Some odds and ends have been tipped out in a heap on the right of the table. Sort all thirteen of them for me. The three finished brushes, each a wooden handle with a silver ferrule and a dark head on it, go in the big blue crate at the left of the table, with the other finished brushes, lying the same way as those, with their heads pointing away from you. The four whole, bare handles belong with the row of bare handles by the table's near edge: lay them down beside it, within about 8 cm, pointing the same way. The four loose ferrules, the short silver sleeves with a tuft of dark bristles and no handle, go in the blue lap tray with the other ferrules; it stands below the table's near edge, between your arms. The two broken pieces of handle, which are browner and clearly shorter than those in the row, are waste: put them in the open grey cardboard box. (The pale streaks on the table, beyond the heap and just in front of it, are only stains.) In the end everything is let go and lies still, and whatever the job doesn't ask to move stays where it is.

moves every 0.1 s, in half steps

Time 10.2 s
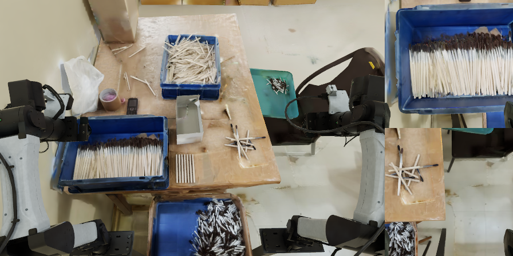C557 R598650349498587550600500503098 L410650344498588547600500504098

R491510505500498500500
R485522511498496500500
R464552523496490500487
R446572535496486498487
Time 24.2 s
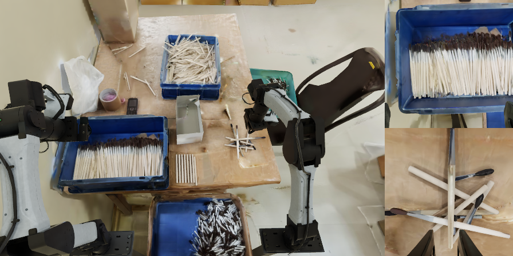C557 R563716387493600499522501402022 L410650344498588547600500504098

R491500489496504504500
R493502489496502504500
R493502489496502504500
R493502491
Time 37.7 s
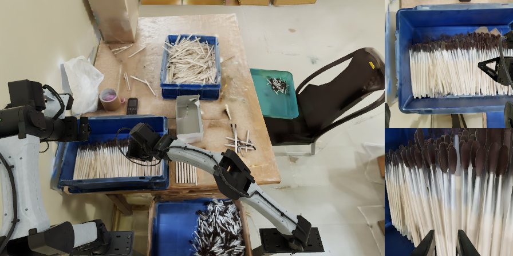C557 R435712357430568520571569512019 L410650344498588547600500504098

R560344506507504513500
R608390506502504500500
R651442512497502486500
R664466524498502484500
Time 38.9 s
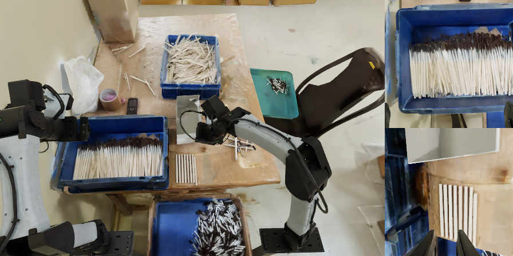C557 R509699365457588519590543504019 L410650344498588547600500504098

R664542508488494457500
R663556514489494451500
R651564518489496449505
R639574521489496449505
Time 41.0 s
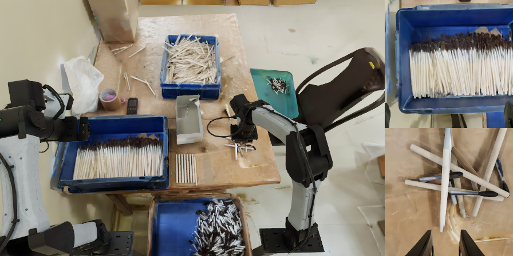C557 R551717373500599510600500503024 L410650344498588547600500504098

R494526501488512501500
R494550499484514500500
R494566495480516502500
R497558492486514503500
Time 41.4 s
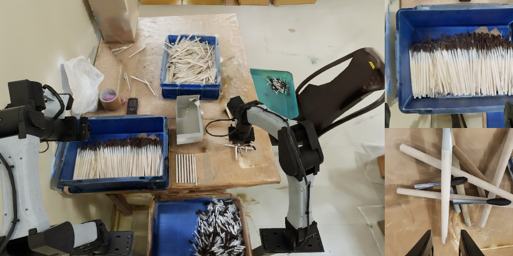C557 R550725373502600502600498498024 L410650344498588547600500504098

R496542496492510503500
R496524500500506504500
R496524500502504504500
R498530498
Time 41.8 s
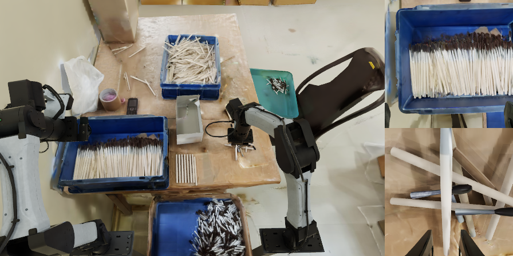C557 R550728374501600501600499496024 L410650344498588547600500504098

R501536492
R501530492
R501520492
R501514492
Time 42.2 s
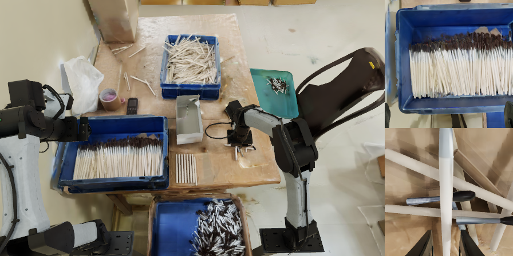C557 R550731374501600501600499496024 L410650344498588547600500504098

R501512492
R501512490
R501512490
R501508492
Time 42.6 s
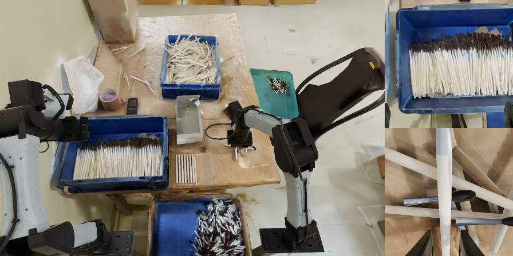C557 R550732373501600501600499495024 L410650344498588547600500504098

R500504496
hold
hold
hold
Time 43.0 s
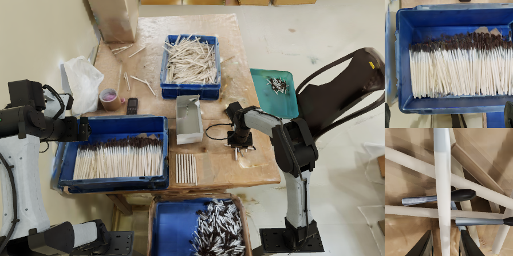C557 R550732373501600500600499495024 L410650344498588547600500504098

hold
R500500500500500500495
R500500500500500500495
R500500500500500500494
R500500500500500500494
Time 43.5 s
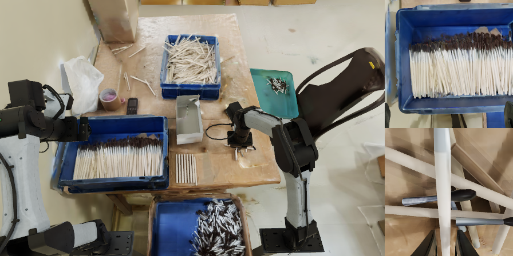C557 R550732373501600500600499495017 L410650344498588547600500504098

R500500500500500500494
R500500500500500500494
R500500500500500500495
R500500500500500500495
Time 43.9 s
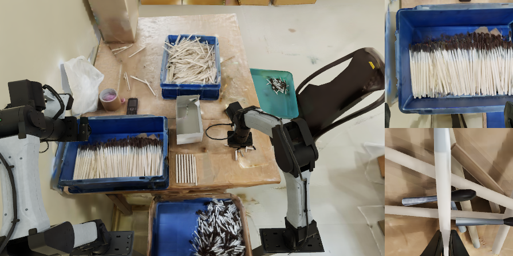C557 R550732373501600500600499495007 L410650344498588547600500504098

R500500500500500500495
R500500500500500500495
R500492500500500500495
R500484500500500500495
R500460500500500500507
R500436500
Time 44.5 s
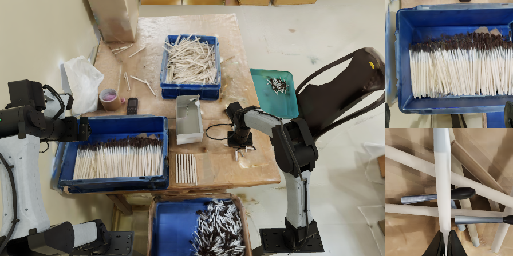C557 R550732372501600499600499495006 L410650344498588547600500504098

R482410494
R465390491
R457402484
R454422479
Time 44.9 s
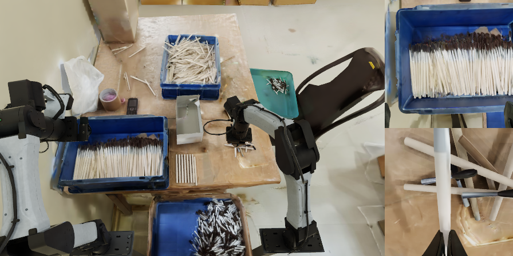C557 R547723371501600499600499494006 L410650344498588547600500504098

R468450481
R483464490
R492466499
R494466503
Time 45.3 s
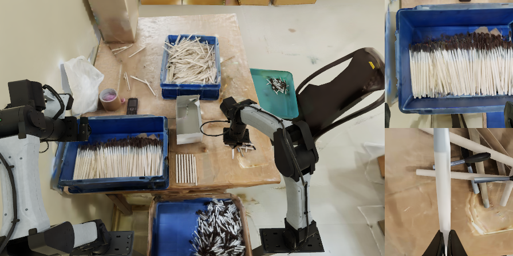C557 R544721369501600497600498494006 L410650344498588547600500504098

R493466505506500503500
R493466505506500503500
R493466505506498503500
R494472503506498503500
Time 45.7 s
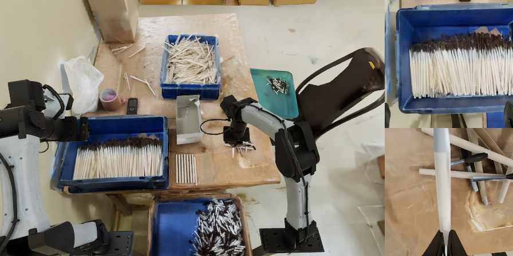C557 R544718370501600499600499493006 L410650344498588547600500504098

R496484502
R496498500
R498504498
R498506500
R500506500
R500506500
R500506500
R500506500
R500506500
R500506500
R500504500
R488496495500500504500
R477488490499498510500
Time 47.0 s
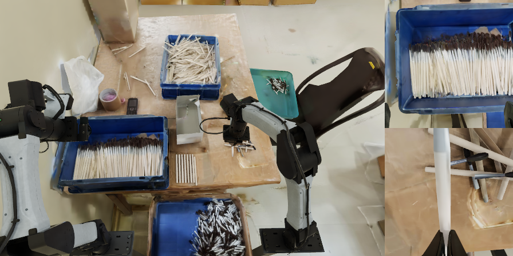C557 R543716369500600500600500494006 L410650344498588547600500504098

R446462473502494524500
R419438460502492538500
R389412447505490551500
R369400441506490559500
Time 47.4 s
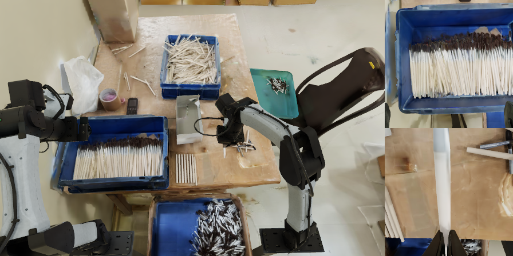C557 R531708364484599501599516500006 L410650344498588547600500504098

R353412444504492559500
R344430449503494555500
R337454462501496548500
R330464476504498545500
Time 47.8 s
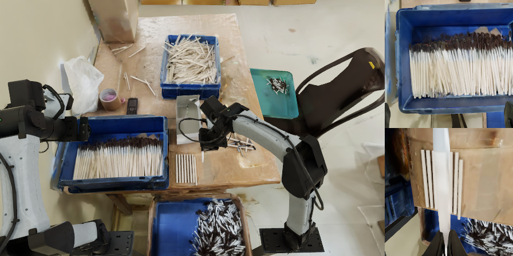C557 R507699354461592501592538507006 L410650344498588547600500504098

R324470489506502543500
R319480499504502541500
R321492501503504536500
R321494503505504535500
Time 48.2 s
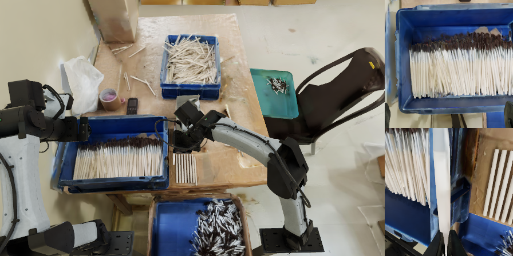C557 R480696350446584503584553510006 L410650344498588547600500504098

R321488501507504537500
R321484501507502537500
R323490501507504535500
R327500504507504533500
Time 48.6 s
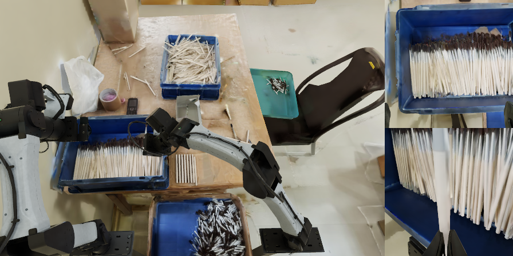C557 R452695348433575504574566513006 L410650344498588547600500504098

R367548507502504520500
R406588513499504510500
R454614520496504498500
R477614526497504494500
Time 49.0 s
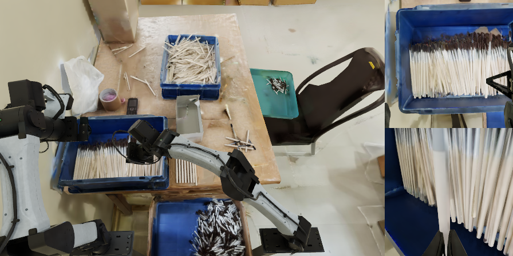C557 R438709345432573501573567513006 L410650344498588547600500504098

R487588527498504496500
R487564527502502500500
R488538525
R490526525504502504500
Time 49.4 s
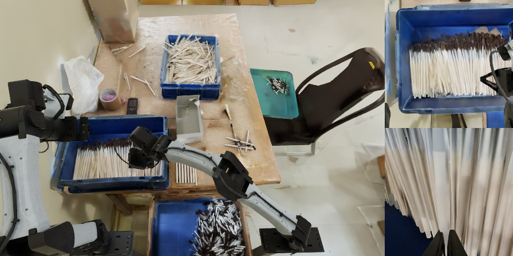C557 R437720346435576499576565511006 L410650344498588547600500504098

R490514525506502505500
R492510523506502505500
R494510522504502504500
R496512520
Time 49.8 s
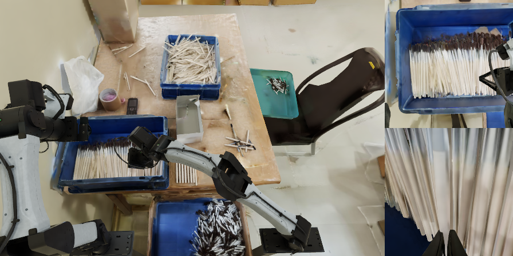C557 R436720346434576500575565511006 L410650344498588547600500504098

R496512520
R496512520
R496510520
R497506514
R497500508
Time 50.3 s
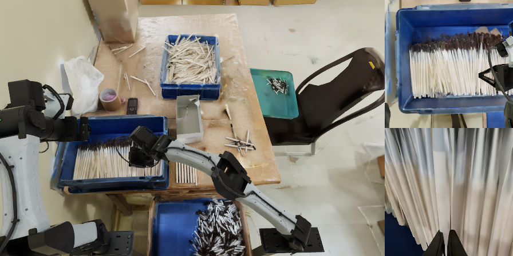C557 R436722349434575501575566511006 L410650344498588547600500504098

R496496502
R498496498502500500514
R500496498502500500513
R500498496500500500508
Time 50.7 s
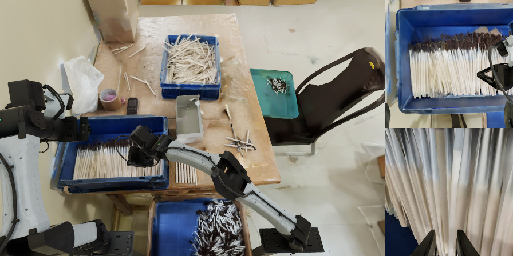C557 R436721349433574502574566512019 L410650344498588547600500504098

R500498496
R502500496
R502500496
R502500496
R502500496
R504500498
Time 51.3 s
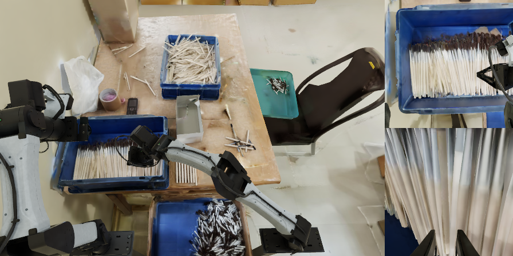C557 R436722349433574502574566512019 L410650344498588547600500504098

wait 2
R500494498
R500494498
R500494500
R500494500
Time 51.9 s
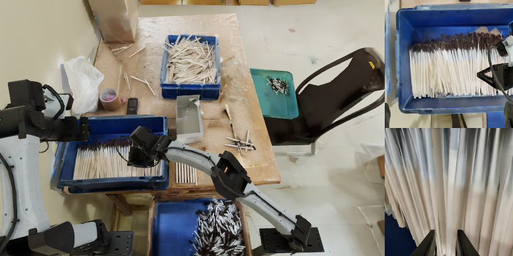C557 R436722349434575502574566511019 L410650344498588547600500504098

R500478500
R500462498502500504500
R500424498505502509500
R498384498509502515500
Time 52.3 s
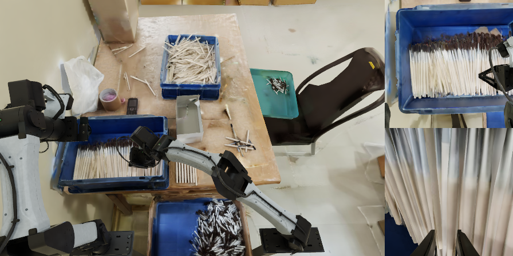C557 R438721348435576501575565511019 L410650344498588547600500504098

R500348500510502521500
R504334502512502523500
R550368505517494510500
R594410509520486496500
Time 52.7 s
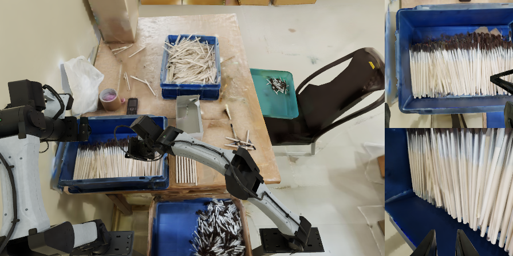C557 R441699347429571505570569516019 L410650344498588547600500504098

R635460515524476484500
R656482529528470479500
R664494530529464475500
R661496519529458475500
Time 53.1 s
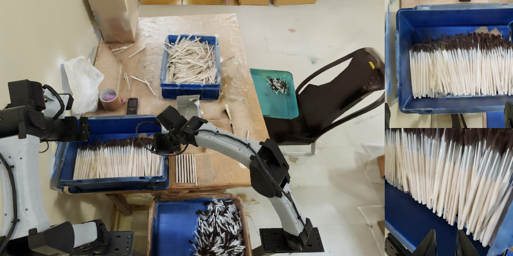C557 R467697352439579506576557530019 L410650344498588547600500504098

R660496509527454474500
R662498503525452474500
R662498505523450474500
R664502508523448472500
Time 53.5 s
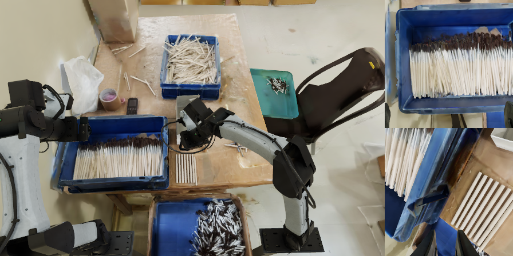C557 R494697355449586505576542550019 L410650344498588547600500504098

R662512511521442470500
R663524516521436466500
R660538525522426462500
R660548531522420458500
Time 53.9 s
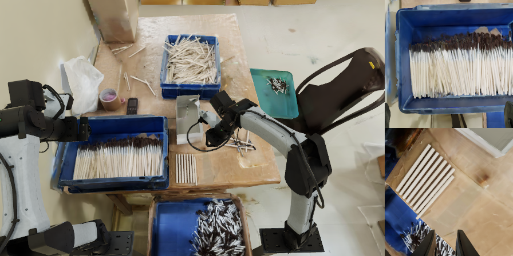C557 R519699362462593504565524572019 L410650344498588547600500504098

R655558539520410456500
R648572544517404451500
R637582543509406453500
R624580546504410454500
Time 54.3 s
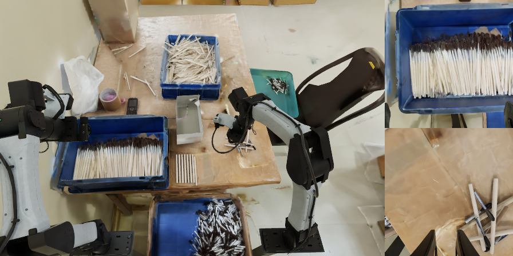C557 R542709370482598502535504594019 L410650344498588547600500504098

R603560540501422464500
R585546536501432470500
R560532522498448478500
R543528512494462481500
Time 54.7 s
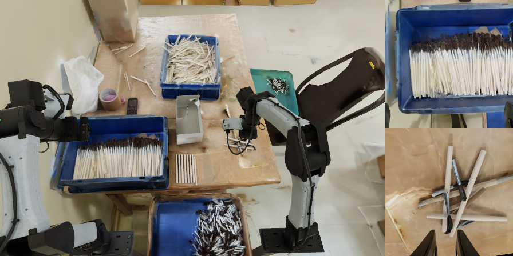C557 R555714376495600503506498600019 L410650344498588547600500504098

R524522504493476489500
R512518499493486493500
R509516495490492495500
R507516495490496497500
